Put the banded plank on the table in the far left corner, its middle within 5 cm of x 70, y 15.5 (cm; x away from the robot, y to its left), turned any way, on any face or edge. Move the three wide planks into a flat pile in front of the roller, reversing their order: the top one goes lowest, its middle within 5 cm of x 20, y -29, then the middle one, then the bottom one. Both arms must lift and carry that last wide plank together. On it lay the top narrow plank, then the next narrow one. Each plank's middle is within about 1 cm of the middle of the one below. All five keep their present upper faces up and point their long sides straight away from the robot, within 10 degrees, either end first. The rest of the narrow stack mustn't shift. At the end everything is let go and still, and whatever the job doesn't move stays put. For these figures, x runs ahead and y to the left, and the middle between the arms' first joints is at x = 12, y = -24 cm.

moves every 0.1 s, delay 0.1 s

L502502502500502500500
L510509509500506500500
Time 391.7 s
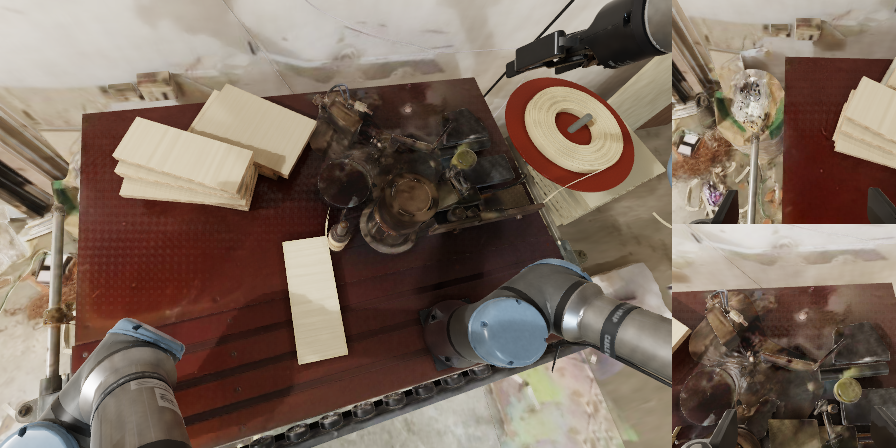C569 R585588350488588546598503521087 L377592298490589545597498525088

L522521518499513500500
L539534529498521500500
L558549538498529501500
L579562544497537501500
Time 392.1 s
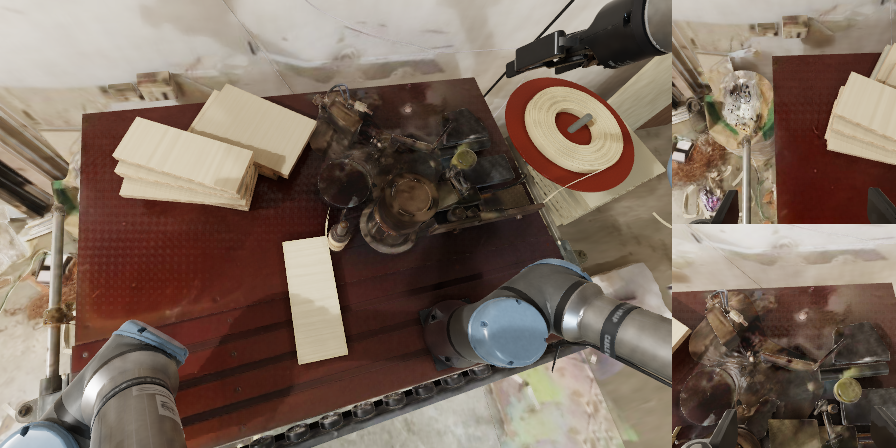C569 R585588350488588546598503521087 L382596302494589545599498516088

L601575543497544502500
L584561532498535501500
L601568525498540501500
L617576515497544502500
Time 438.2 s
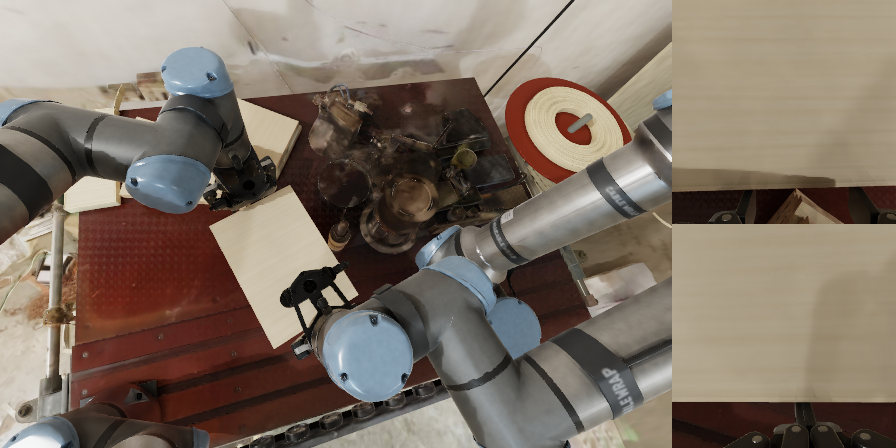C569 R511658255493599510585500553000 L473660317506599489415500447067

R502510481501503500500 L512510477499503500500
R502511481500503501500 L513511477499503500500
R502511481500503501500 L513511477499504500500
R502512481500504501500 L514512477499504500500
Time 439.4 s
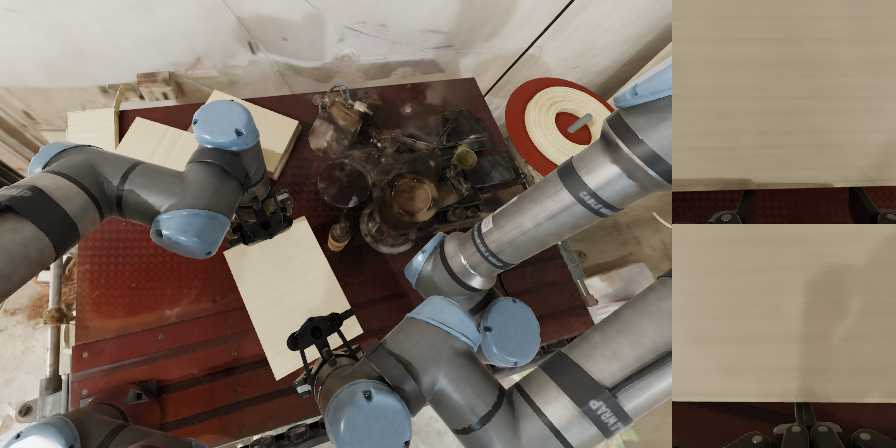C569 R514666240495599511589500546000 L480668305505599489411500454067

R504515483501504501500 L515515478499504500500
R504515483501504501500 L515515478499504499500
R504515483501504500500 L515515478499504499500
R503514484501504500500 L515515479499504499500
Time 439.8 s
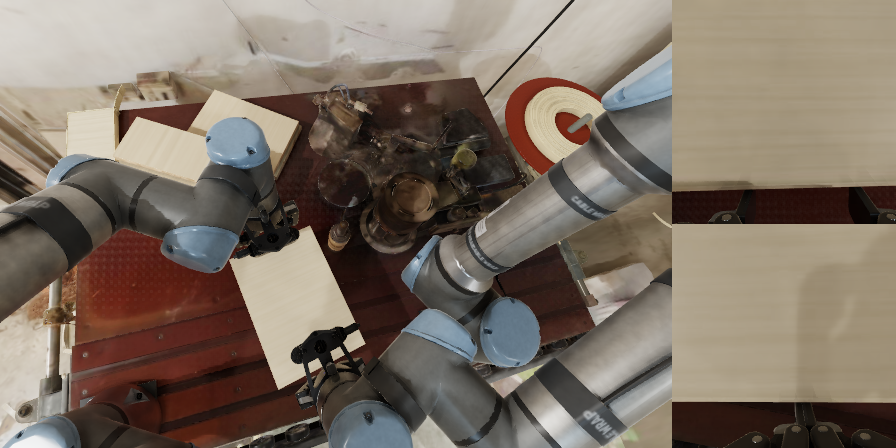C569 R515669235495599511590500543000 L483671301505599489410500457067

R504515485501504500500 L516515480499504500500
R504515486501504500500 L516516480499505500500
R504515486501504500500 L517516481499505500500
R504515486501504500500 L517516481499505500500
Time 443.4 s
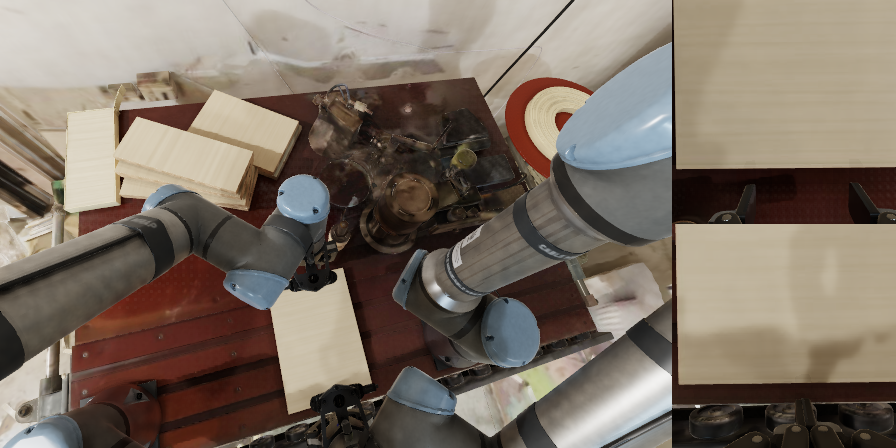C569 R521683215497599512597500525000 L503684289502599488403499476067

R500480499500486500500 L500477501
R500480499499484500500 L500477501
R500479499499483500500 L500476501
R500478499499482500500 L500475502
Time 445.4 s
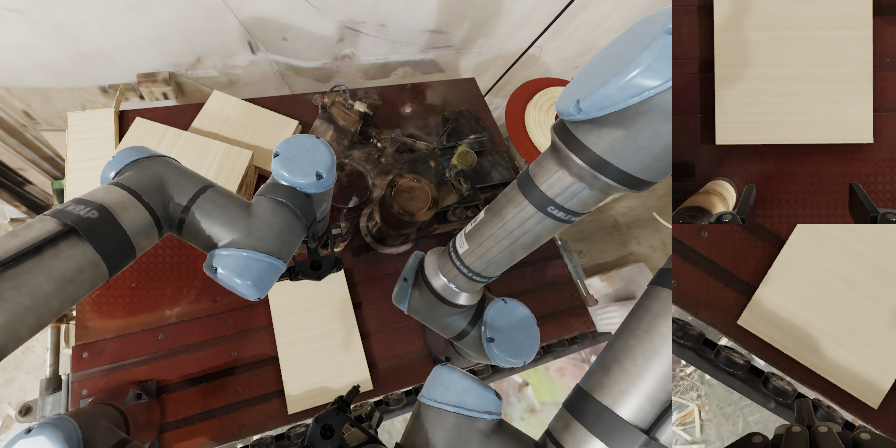C569 R521663214491599509569500573000 L503662290502599488403499476067

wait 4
L499500508500498499500
L495497531500493499500
L486493566500485499500
L473490606500476500500
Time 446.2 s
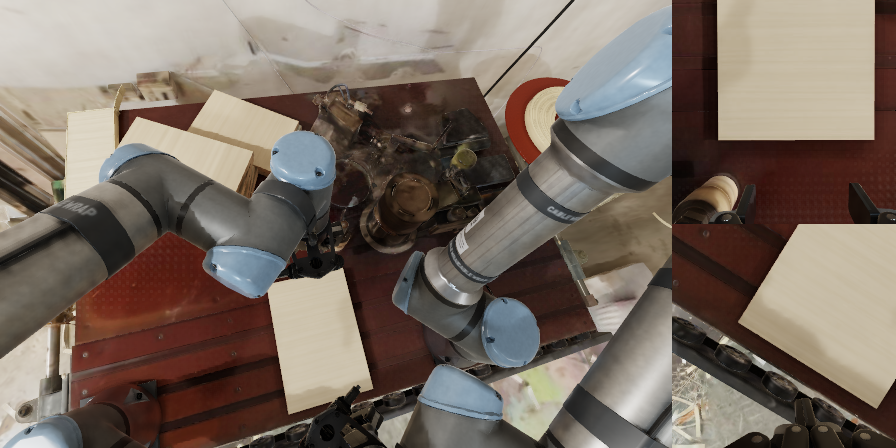C569 R521663214491599509569500573000 L503661292503599488403500474067

L453489643500467500500
L457492621499472500500
L436494640499466500500
L448497603499475500500
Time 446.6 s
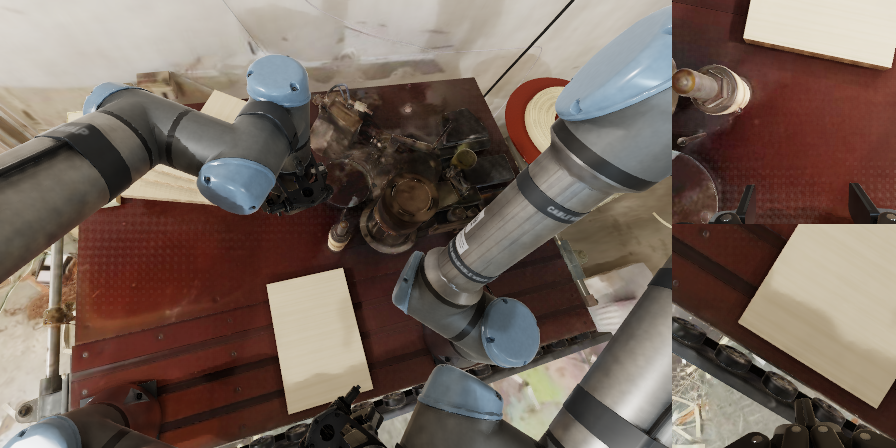C569 R521663214491599509569500573000 L495659320506599490412500453067

L423499624500469500500
L438500593500476500500
L411503614500470500500
L428503586500477500500
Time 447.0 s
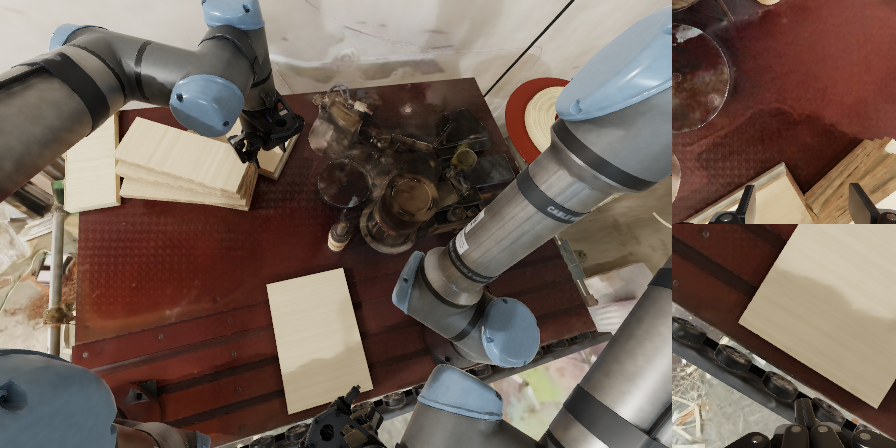C569 R521663214491599509569500573000 L479658348508599491425500434067

L402506601500471500500
L422506575499478500500
L400509584499474500500
L388511583499472500500
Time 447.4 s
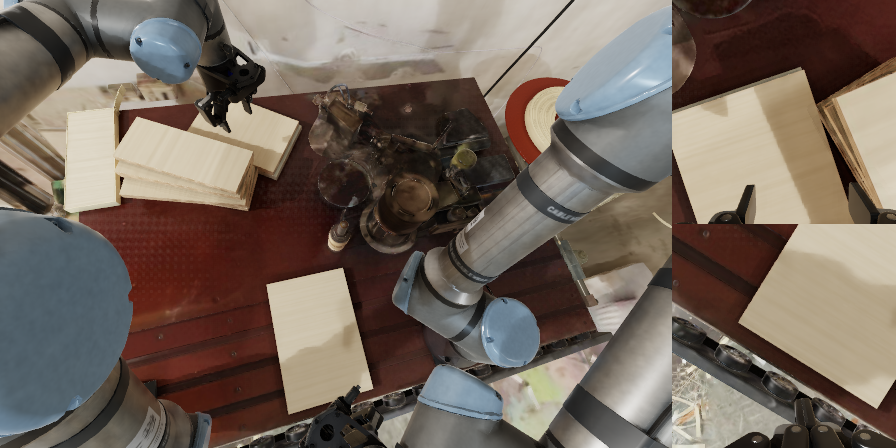C569 R521663214491599509569500573000 L459659370510599493441500419067

L407510565500477500500
L408511557500478500500
L427510542500483500500
L448507528500489499500
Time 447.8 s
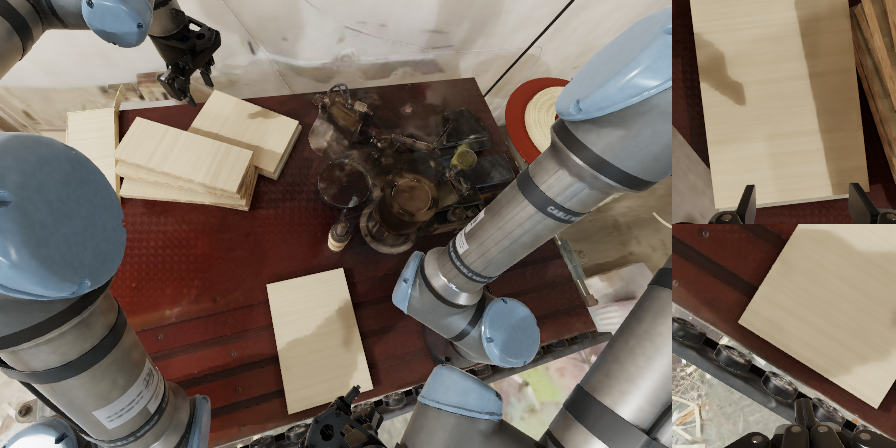C569 R521663214491599509569500573000 L436661387511599495458500409067

L467505517499493499500
L482504509499496499500
L491503504
L495502502
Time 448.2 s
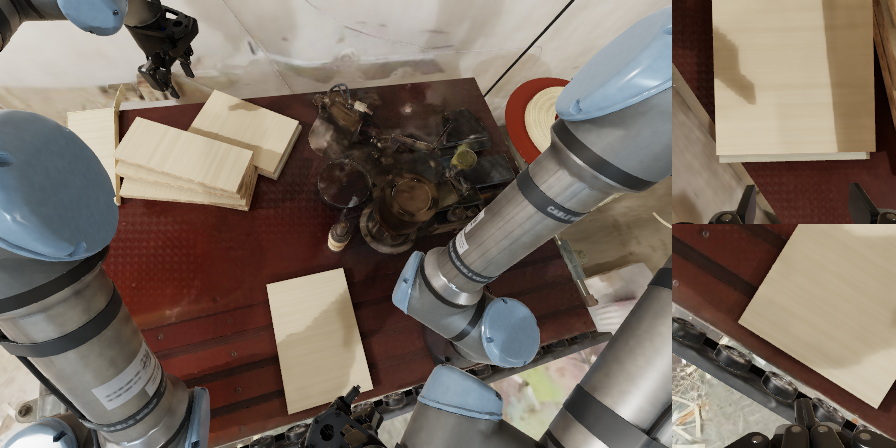C569 R521663214491599509569500573000 L427662393511599496465500406067

L497502500
L498502500
hold
hold
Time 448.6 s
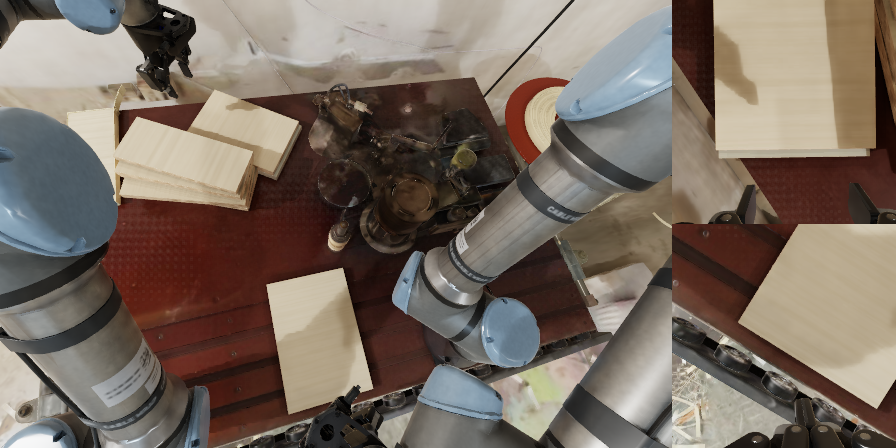C569 R521663214491599509569500573000 L426662393512599495466500406067

hold
R499500501
R495499503
R490498506500499499500
R482496510499498499500
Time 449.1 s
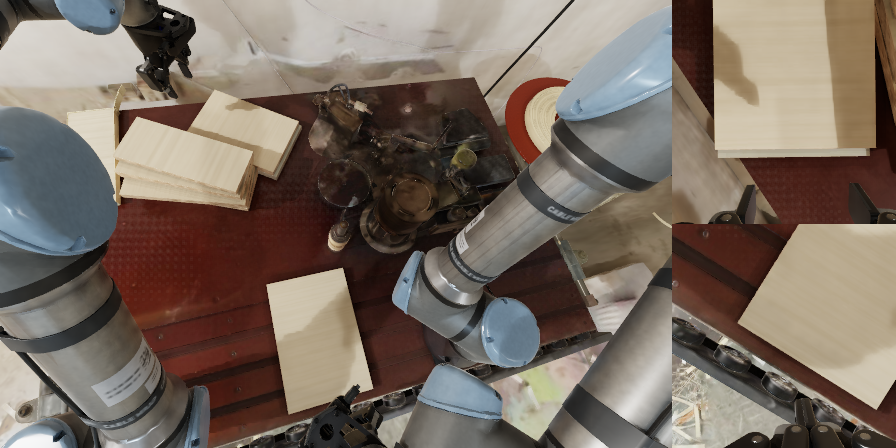C569 R521663214491599509569500573000 L425662393512599495466499406067

R475494514499497499500
R467493520499496498500
R460492527499495498500
R454491534499494498500
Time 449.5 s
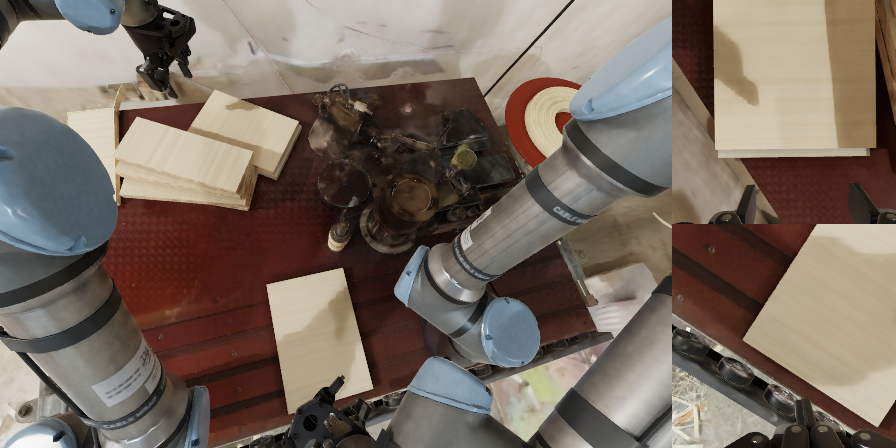C569 R515662218492599508567499574000 L425662393512599495466500406067

R448491543499494498500
R444491552498493498500
R440492562498493498500
R438493573498492498500
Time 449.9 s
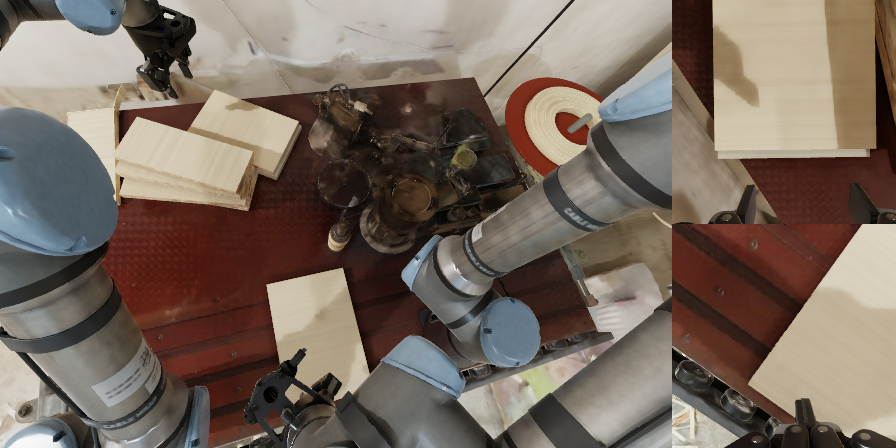C569 R503660227494600507563498578000 L426662393512599495466499406067

R438494584498492498500
R439495595498492499500
R443497606498491500500
R448498617498491500500
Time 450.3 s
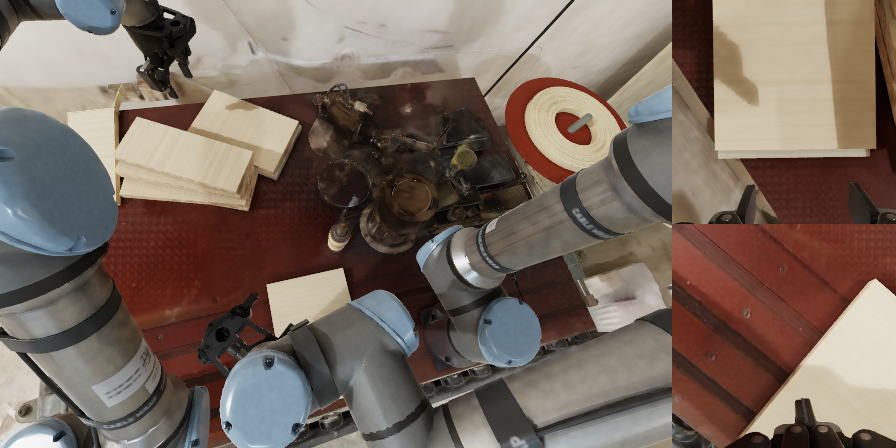C569 R488659246495600505558499582000 L426662393512599495466500406067

R462499593498493501500
R468501600498493501500
R475502608499493501500
R480504623499492502500
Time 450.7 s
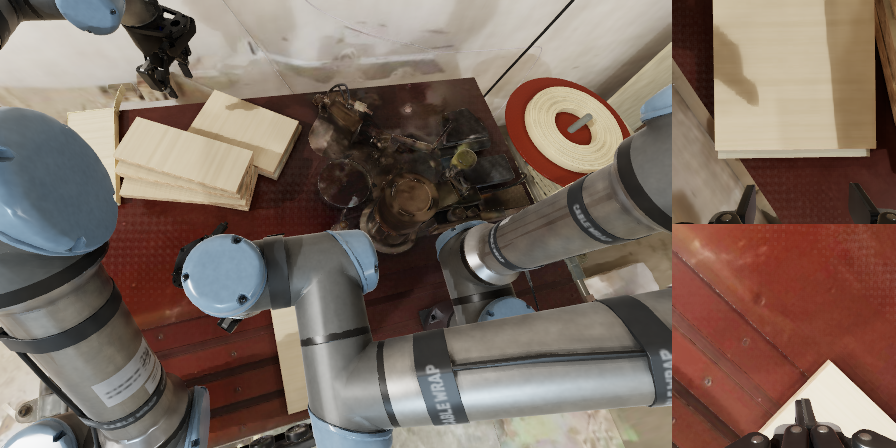C569 R477659271495600503552500585000 L426662393512599495466500406067

R486503600500494501500
R493505607500494502500
R501506613500494502500
R509508625500493502500
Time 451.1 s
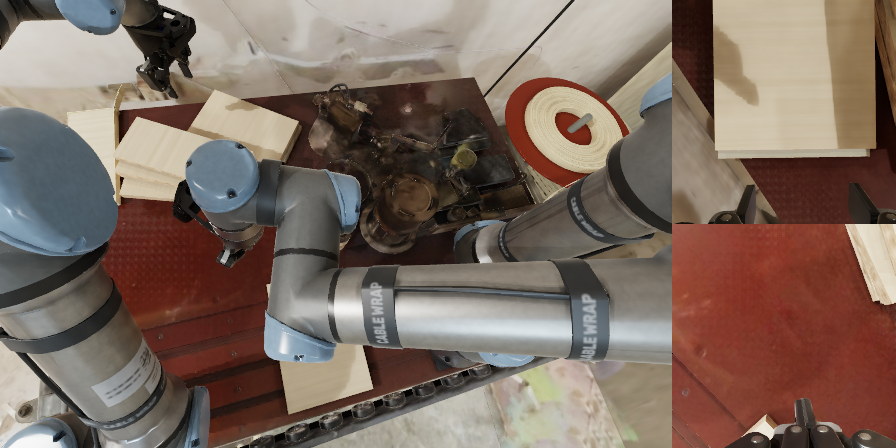C569 R473660297494600503547501588000 L426662393512599495466500406067

R509507600500494502500
R516508603501494502500
R523508603501494502500
R530509608501494502500
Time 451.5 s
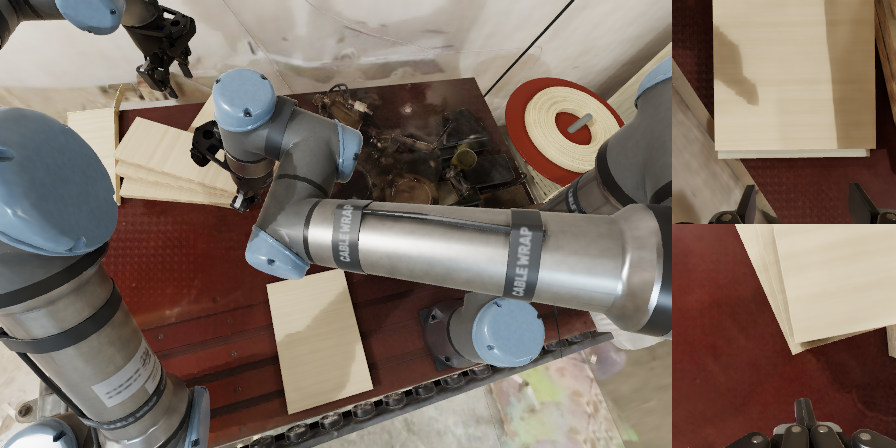C569 R475661324492600502542501591000 L426662393512599495466500406067

R536510608502494502500
R539510603502494502500
R539510592502495502500
R537509578502496502500
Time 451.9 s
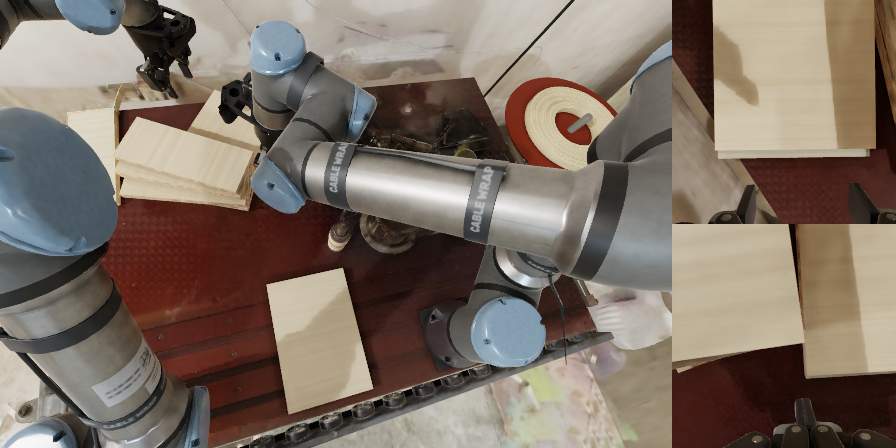C569 R483664350490599503538501593000 L426662393512599495466500406067

R531507562501497502500
R523505544
R515503528
R508501516
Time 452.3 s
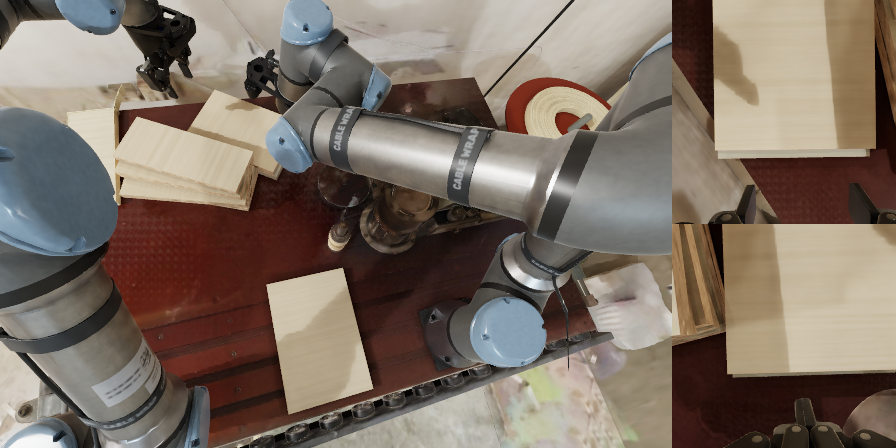C569 R491666366489599504535500594000 L426662393512599495466500406067

R504500508
R501500504
hold
hold
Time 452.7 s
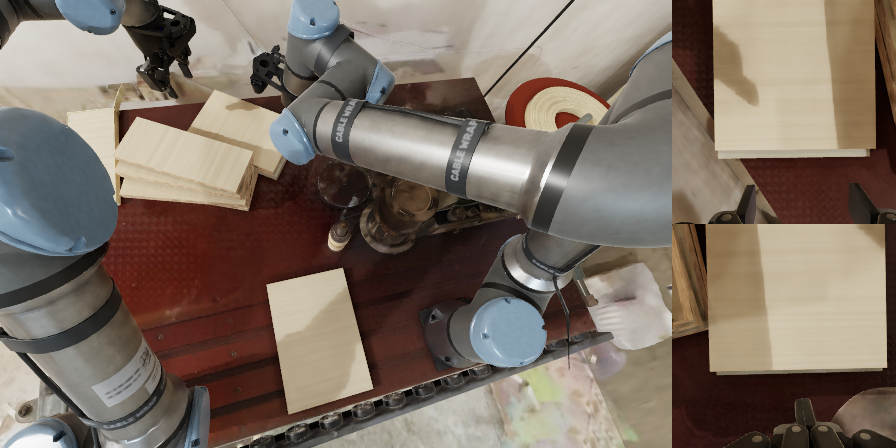C569 R492666368489599504535500594000 L426662393512599495466500406067

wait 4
R500504500 L500506500
R500509500 L500512500
R500513499 L500518500
R501516499 L501523499
R501518499 L501526499
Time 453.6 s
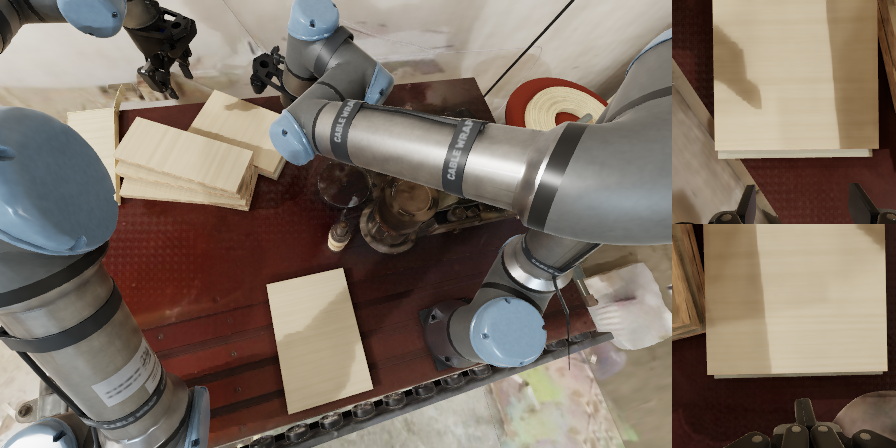C569 R492667369488599504535500594000 L426664393512599496466500406067

R501518499 L501526499
R501518499 L501526499
R501518499 L501526499
R501518499 L501526499
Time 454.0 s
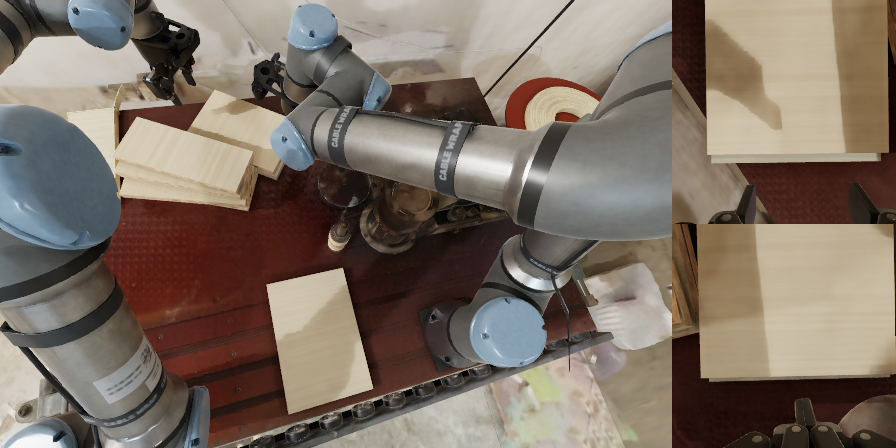C569 R492671369488599504535500594000 L426669393512599496466500406067

R501518499 L501526499
R501518499 L501527499
R501519499 L501527499
R501519499 L501527499
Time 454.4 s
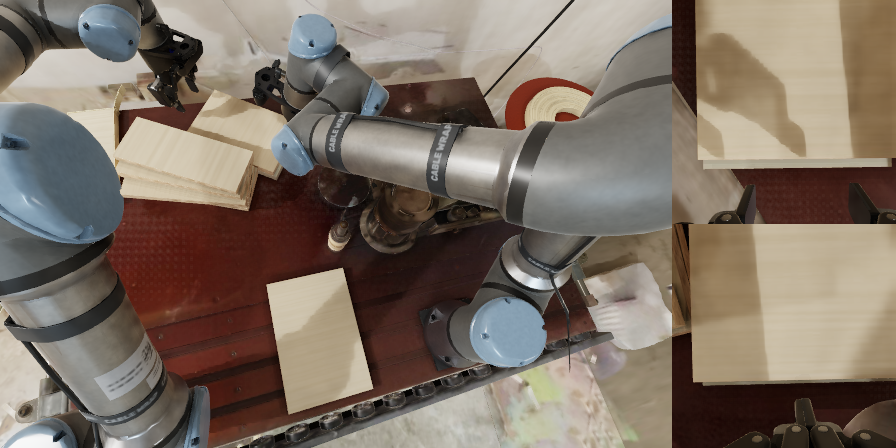C569 R492676369488599504535500594000 L426675393512599496466500406067

R501518499 L501526499
R500519500 L501526498
R500521500 L501526498
R500520500 L502524498
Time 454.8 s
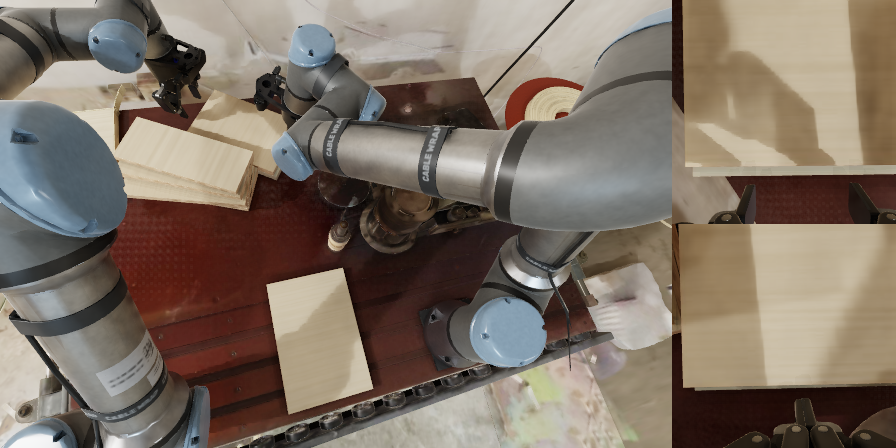C569 R492680369488599504535500594000 L426681393512599496466500406067

R500519500 L502522498
R498514500 L504516498
R496509501 L506511497
R493504501 L510507496
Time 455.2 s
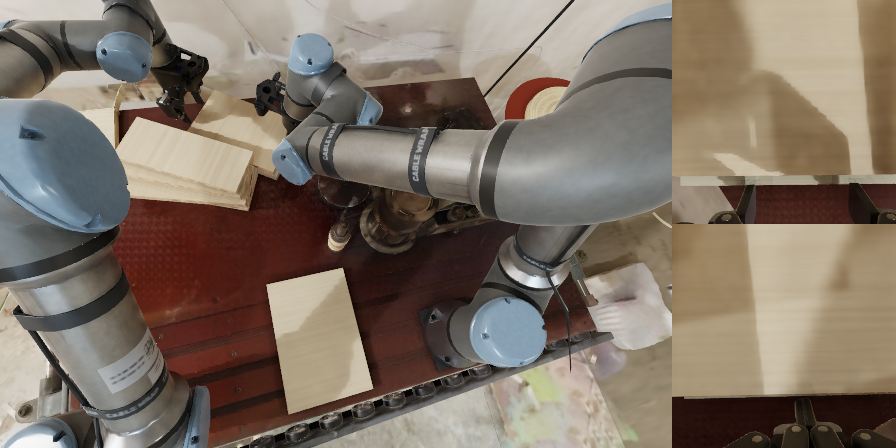C569 R492684369488599504535500594000 L426686393512599496466500406067

R491499502501499501500 L513506495499501500500
R492496501 L511503495
R494494501 L508500496
R496489503 L509495499
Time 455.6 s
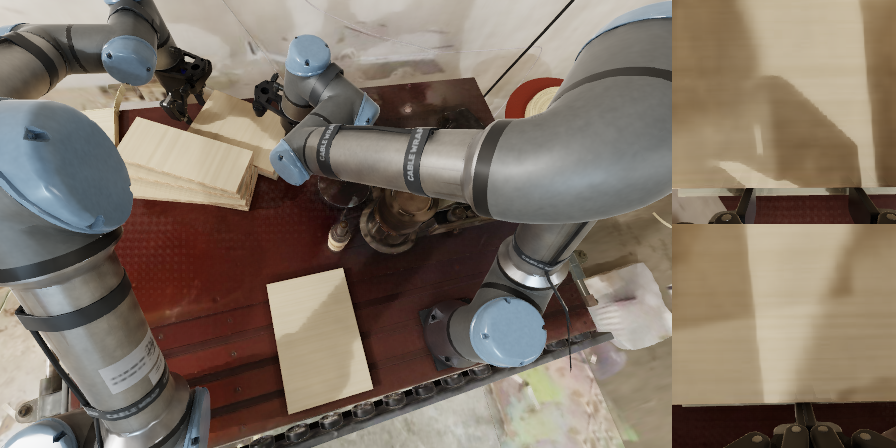C569 R490685369488599504535500594000 L427687393511599496466500406067

R497484506 L510489502
R499479509 L511485505
R499476512 L512481508
R500474513 L512480509
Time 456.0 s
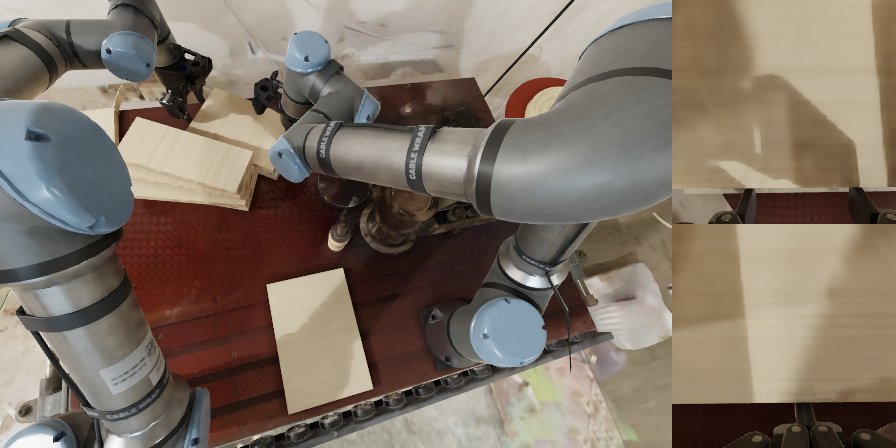C569 R491683370489599504534500594000 L428684393511599495466499406067

R500474513 L512480509
R500476512 L512483508
R499481509 L511489505
R498486506 L510493502
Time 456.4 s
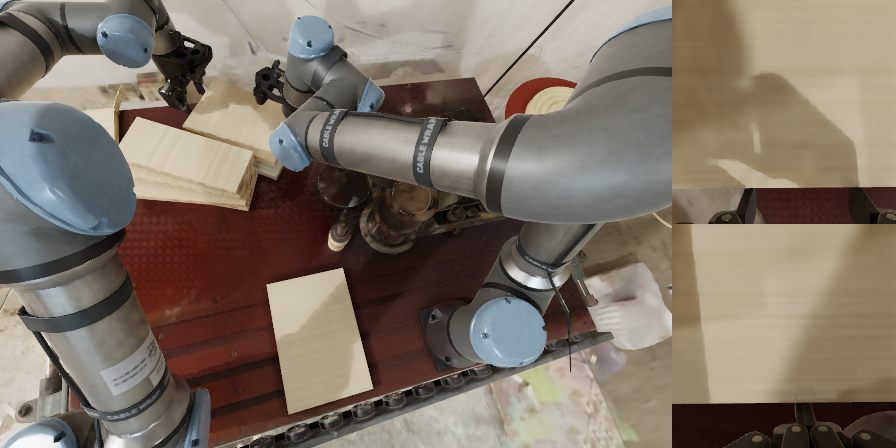C569 R492678373489599504534500594000 L429679396511599496466499406067

R497490504 L509497500
R496493503 L508500499
R496494502 L508501498
R496494502 L508502498
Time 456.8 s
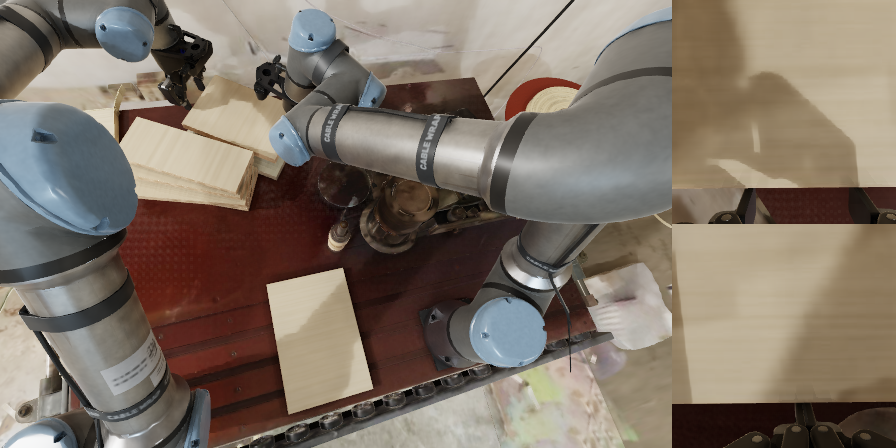C569 R492676374489599504534500594000 L429678397511599496466499406067

R496495501 L508502497
R496495501 L508502497
R496495501 L508502497
R496495501 L508502497
R496495501 L508502497
R496495501 L508502497
R496495501 L508502497
R496495501 L508503497
R498490502 L510497499
R500485503501501501500 L513492501500502499500
R503480504 L515487503
R504477505 L517484504500503499500
R505476504501502501500 L518482504499503498500
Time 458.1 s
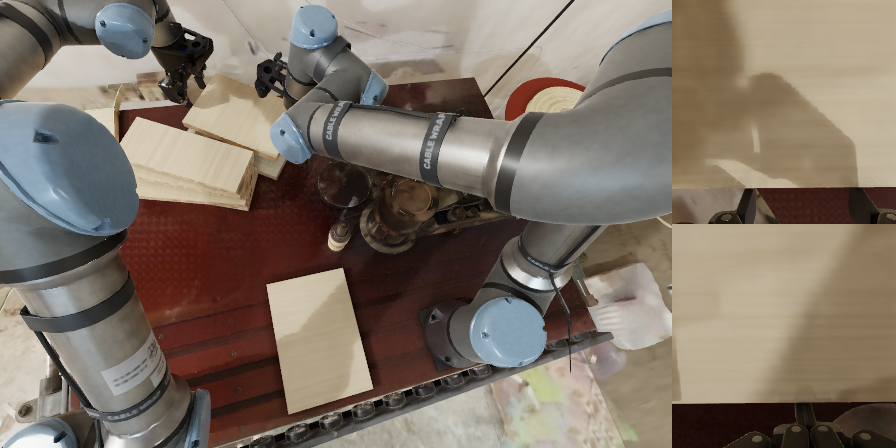C569 R493674374489599504535500594000 L430676398511599496465500406067

R505475503 L518480503499503498500
R505475502501502501500 L518481503499503498500
R505474499501503501500 L518481501499503499500
R505474497501503501500 L518481499499504499500
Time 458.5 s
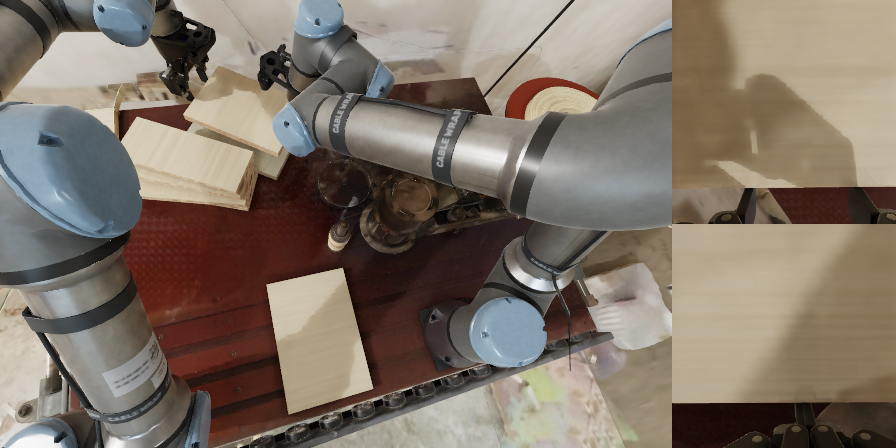C569 R495670374489599504536500593000 L432671399511599495464500407067

R504474495501503501500 L518481498499504499500
R503475492501503501500 L517480496499504499500
R503476490501504501500 L517480494500505499500
R502478488501504501500 L516480492500505499500
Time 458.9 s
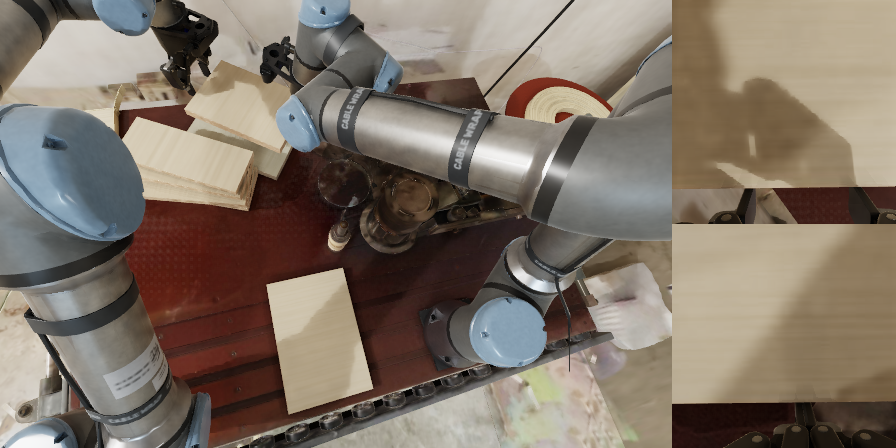C569 R497664373489599505539500592000 L435667399511599495461499408067

R502479486500504501500 L516482490500505499500
R501480484500504501500 L515483488500505499500
R501481482501504501500 L515484487499505499500
R500483481501504501500 L514486486499505499500
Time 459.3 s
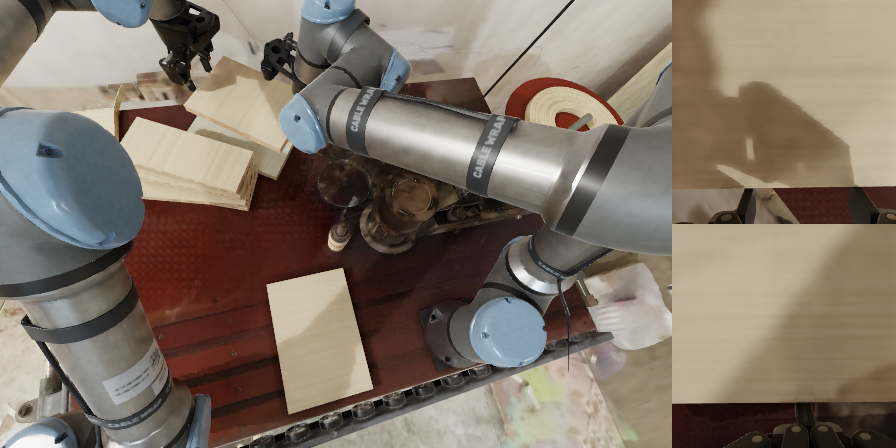C569 R498660370489599505542500591000 L436662398511599495458500409067

R500484480501504501500 L514488485499505499500
R500486480501504501500 L513489484499505499500
R499486479501504501500 L513490483499505499500
R499487478501504501500 L512491482499505499500
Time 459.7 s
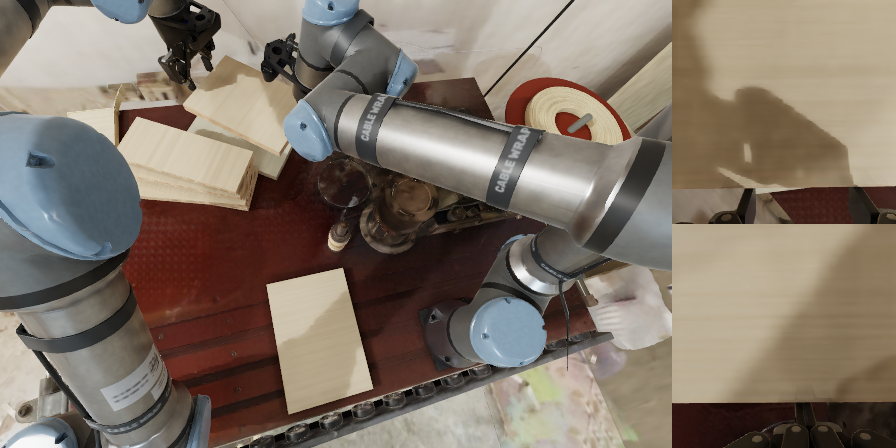C569 R498657365489599505545500589000 L438659395511599494455500411067

R499488479501503501500 L512491482499505500500
R498489478501503501500 L511492481499505500500
R498490478500503501500 L511493481499504500500
R498491478500504501500 L511494480499504499500
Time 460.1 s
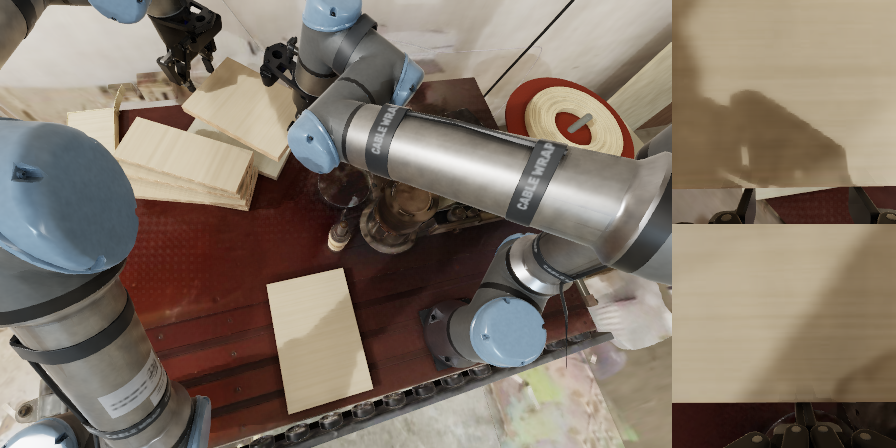C569 R498654360489599506548500588000 L439656392511599494452500412067

R498491477500504500500 L511495480499504499500
R498492477501504500500 L511495480499505499500
R498492477501504500500 L511495480500505499500
R498492477501504501500 L511495480500505499500
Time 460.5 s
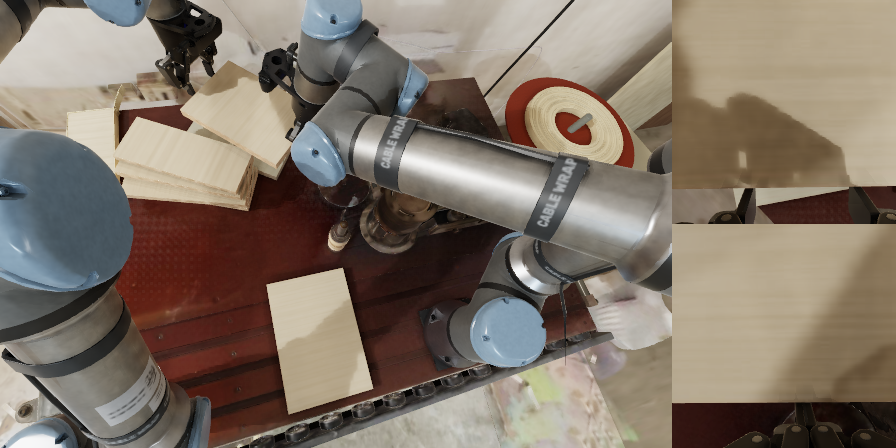C569 R498653354489599506550501586000 L440655388510599493450499414067

R498492478501504501500 L511496480500505499500
R498493478501503501500 L510497480499504499500
R498494478501503501500 L510497479499504499500
R498494477501503501500 L510498479499504499500
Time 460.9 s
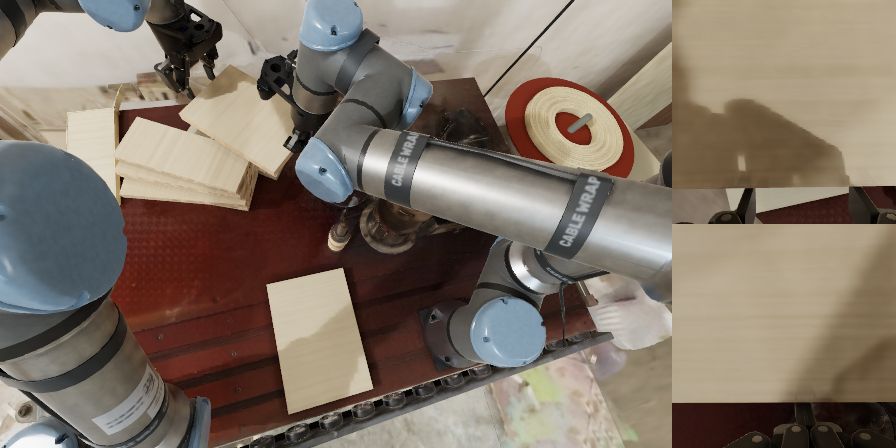C569 R498652348490599506553500585000 L441654384510599494447500415067

R498495477501504501500 L510498479499504499500
R498495477501504501500 L511498479499505499500
R498495477501504501500 L511498479499505499500
R498495477501504501500 L510498479499505499500
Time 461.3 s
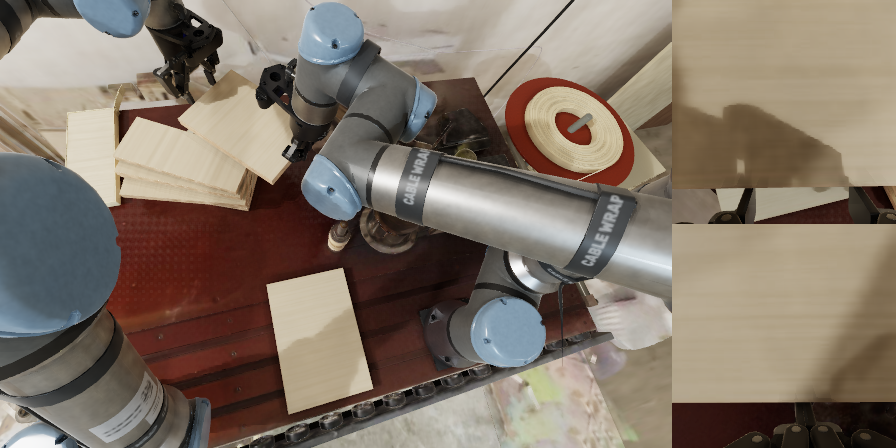C569 R498651342490599506556500583000 L442653380510599493445500417067

R499495477501503500500 L510498479499504500500
R499496477501503500500 L510499479499504500500
R499496477501503500500 L510500478499504500500
R499497477501504501500 L510500478499504499500
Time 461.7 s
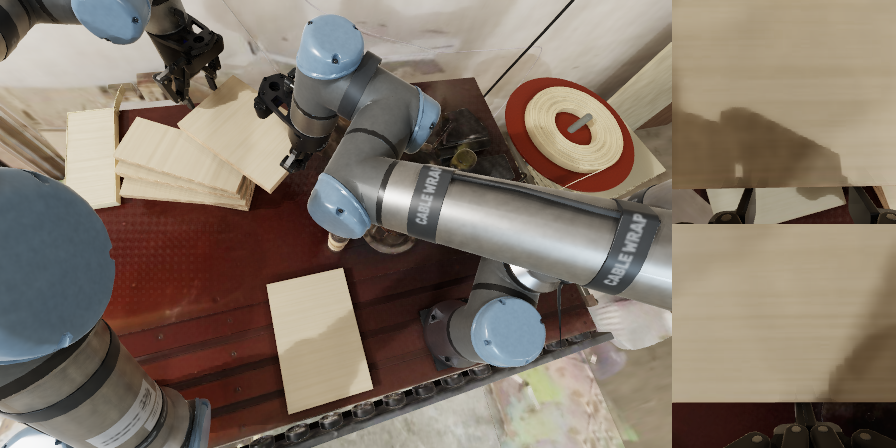C569 R498650337490599507558500581000 L443652376510599492442500419067

R499497477501504501500 L510500478500504499500
R499497477501504501500 L510500478500504499500
R499497477501504501500 L510500478500504499500
R499497477501504501500 L510500478499504499500
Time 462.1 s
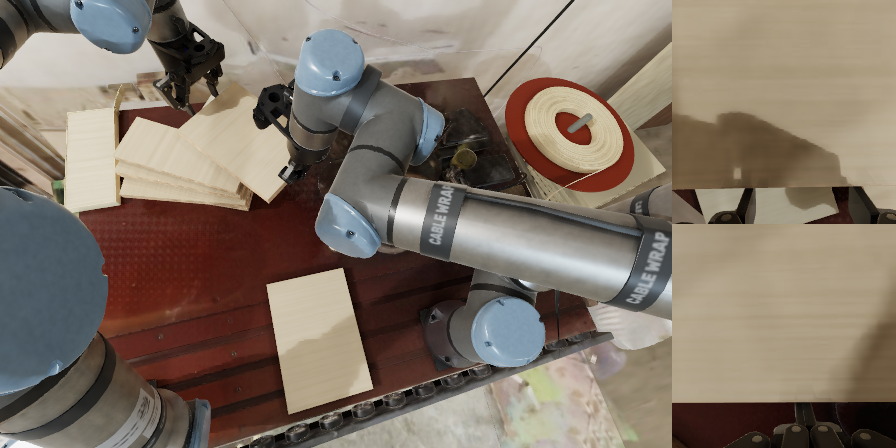C569 R498650331490599507560500580000 L445652371510599492440500420067

R499498478501503500500 L510500479499504499500
R499498478501503500500 L510501479499504499500
R499498478501503500500 L510501479499504499500
R499499477501504501500 L511502478499504499500
